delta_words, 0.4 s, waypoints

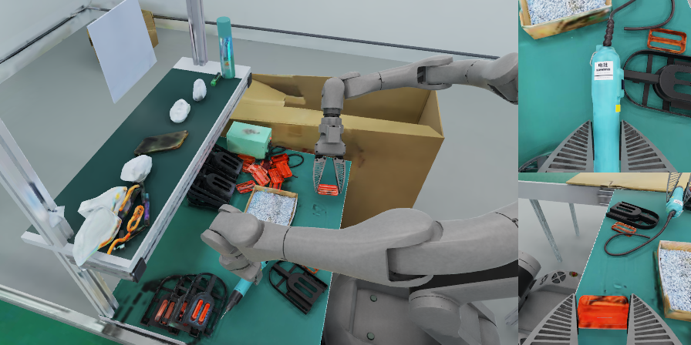R 233 918 816, -5 69 -72, -100 2 9, 70. L -26 929 497, 12 97 20, 86 0 -52, 37. Camera 983, 0 72 70, 100 0 0

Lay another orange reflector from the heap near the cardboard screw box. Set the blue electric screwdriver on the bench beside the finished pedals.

R left 1 down 24 near 2 tipaway 0 close 11 L left 2 down 15 away 2 tipaway 0 close 37
